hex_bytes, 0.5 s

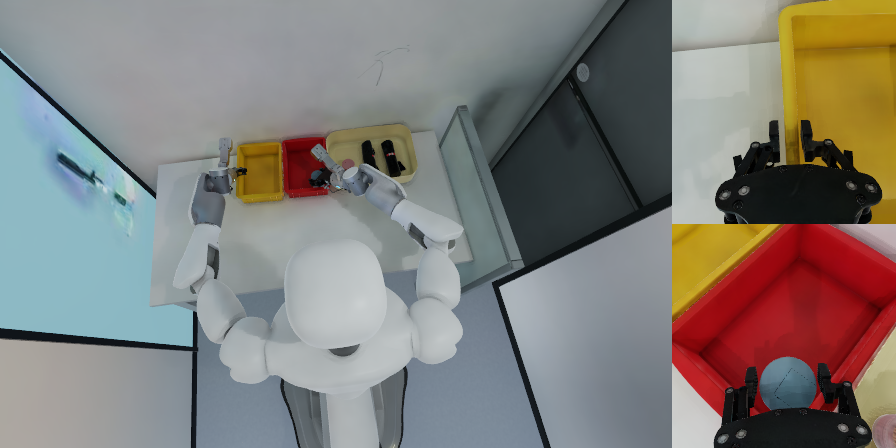R -88 1157 672, -56 67 49, 66 0 75, 57. L -408 1167 707, -6 76 64, 100 1 8, 19. Camera 1242, -1 93 38, 100 1 0

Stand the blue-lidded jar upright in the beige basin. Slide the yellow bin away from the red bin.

8017FB8037F68007FBE478008048058018097FFFFF
